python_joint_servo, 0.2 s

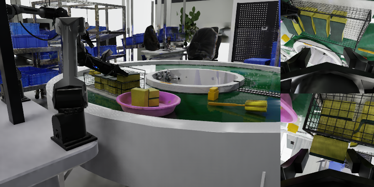R joints 55 124 -82 -76 61 104, 409 -24 114, 86 -27 -44, 17 95 -24, 70. L joints -3 85 -73 -24 53 4, 372 217 234, 50 -34 -79, 6 93 -37, 68. Camera -315 -960 327, 65 72 -25, 74 -67 0
right.servo_j([0.953, 2.159, -1.426, -1.324, 1.061, 1.817])
right.gripper.move(0.070)
left.servo_j([-0.047, 1.491, -1.281, -0.419, 0.931, 0.068])
left.gripper.move(0.068)

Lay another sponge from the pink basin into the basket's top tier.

right.servo_j([0.909, 2.038, -1.454, -1.210, 1.044, 1.643])
right.gripper.move(0.069)
left.gripper.move(0.069)
